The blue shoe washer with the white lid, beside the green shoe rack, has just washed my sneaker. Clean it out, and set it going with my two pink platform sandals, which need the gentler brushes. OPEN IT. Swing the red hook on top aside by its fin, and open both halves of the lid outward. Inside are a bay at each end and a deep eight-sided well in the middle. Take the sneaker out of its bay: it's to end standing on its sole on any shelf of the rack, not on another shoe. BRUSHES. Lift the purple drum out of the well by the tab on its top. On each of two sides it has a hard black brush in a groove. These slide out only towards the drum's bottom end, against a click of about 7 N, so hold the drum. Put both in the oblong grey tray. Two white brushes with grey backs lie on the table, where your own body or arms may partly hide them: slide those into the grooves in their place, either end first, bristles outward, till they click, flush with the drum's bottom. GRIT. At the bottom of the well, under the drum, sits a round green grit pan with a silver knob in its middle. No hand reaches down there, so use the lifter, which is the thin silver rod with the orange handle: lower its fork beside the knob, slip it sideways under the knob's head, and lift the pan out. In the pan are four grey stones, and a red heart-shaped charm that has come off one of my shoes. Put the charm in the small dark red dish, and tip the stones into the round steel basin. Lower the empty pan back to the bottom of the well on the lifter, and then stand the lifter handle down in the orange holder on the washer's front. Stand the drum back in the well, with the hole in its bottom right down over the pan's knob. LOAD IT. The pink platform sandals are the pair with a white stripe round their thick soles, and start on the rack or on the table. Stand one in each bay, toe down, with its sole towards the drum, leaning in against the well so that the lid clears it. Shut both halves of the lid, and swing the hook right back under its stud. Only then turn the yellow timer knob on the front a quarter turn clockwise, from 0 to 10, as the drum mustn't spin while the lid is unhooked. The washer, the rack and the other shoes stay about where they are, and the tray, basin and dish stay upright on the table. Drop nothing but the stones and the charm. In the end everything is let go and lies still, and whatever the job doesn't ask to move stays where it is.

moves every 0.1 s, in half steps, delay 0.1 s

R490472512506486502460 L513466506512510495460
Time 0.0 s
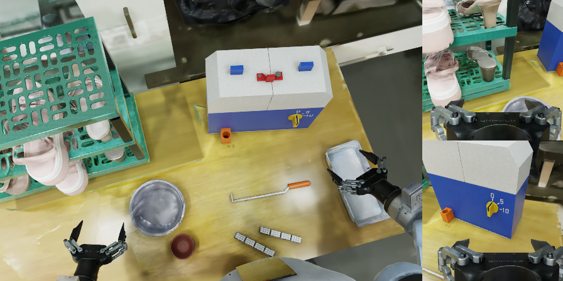C574 R590745309458559568585501552104e620703167 L434743269501559581600502498104e476703129

R482442524511472505460 L525434514524518490460
R485430535513468504460e591488560 L521426513528520491460e475476486
R487432536512468501460e596482570 L523426513528520491477e467476486
R482432539508466500472 L528432512524522490490
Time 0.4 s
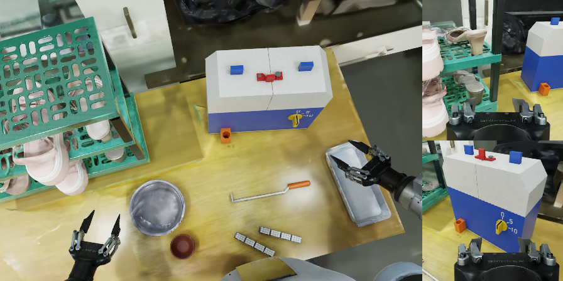C574 R584731314440552561571499570050e633702178 L440727272517541589598496483056e473703129

R480426546506468502485 L530428517524522490500
R476424553504468501500 L539420530522524488500
R470426558504466501500e592452632 L550416542519526485500
R462432564504468501500e588434641 L559424553513526485500
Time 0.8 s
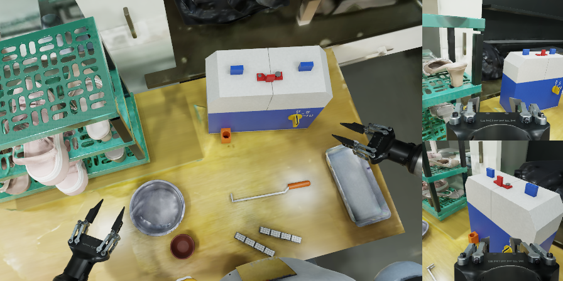C574 R577715324426549545551498586036e650697201 L449710278536524590593490465053e463705132

R455444566502470501500 L568434560508524486500
R455460560499476502500 L561448556505520489500e414514545
R460474551499482502500 L554460549505516491500e419502541
R461480547499486502500e527420591 L551470544502516492500
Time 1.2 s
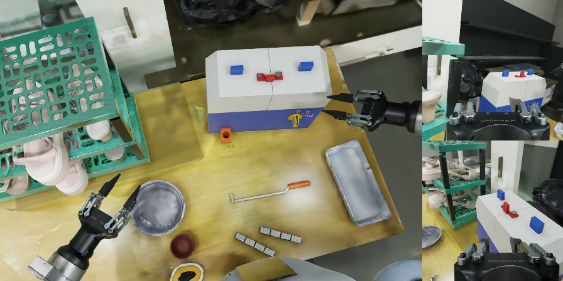C574 R567705335418548531534498594036e662684226 L461699289550516585586484452053e448710141

R476488531499492502500e519438556 L534482527502510494500
R473506527499496502500 L532486532499506498500
R454512534499496504500 L543486544497504497500e435486537
R447512538501494502500 L554478549499508496500e420478545
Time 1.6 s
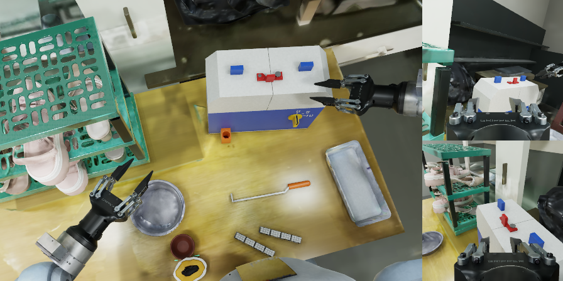C574 R559704341415545526529499596036e665669240 L468695297555515582583481448053e438711149

R472510523 L538492526499506498500
R475520522498500501500 L535494529499504498500
R454520530500500506500 L545494545499504498500e439484553
R456542529499498498500 L556490552499508498500e423476569
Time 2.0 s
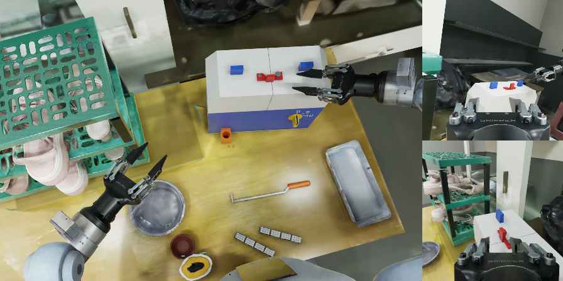C574 R549704348412541526527497596036e663646255 L476693305558514581581478446053e427709157

R473536513 L535500529496506499500
R469526514 L532502532
R452526521 L543504546499498502500e459492561
R440532518500500500500 L553504553e454492576
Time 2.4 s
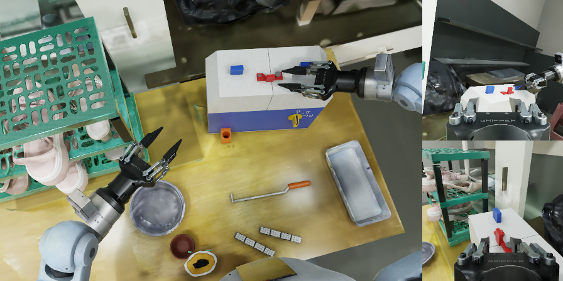C574 R541710352412541525527499596036e654632269 L484693314558515580581477446053e418708168

R466524511 L537504530
R489512501 L533508531499500502500
L538514547499496504500e491516566
L551514553499498504500e493520579
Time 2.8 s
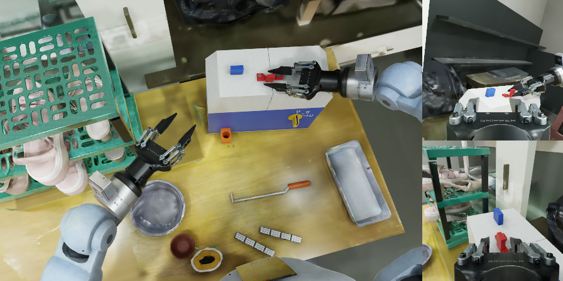C574 R536713353413542525527499596036e650630275 L491695322557517581582478447053e414709180

L535508531
L532512532503496505500
L534524546503490509500e512522558
L550526548502490509500e514524571
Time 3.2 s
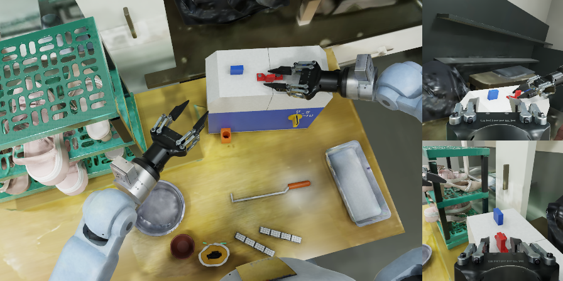C574 R536713353413542525527499596036e650630275 L498699330552518583585482450053e416713192

L533516531502494507500
L535516529502496507500
L534526546503490511500e520520558
L548530550503490509500e528522569
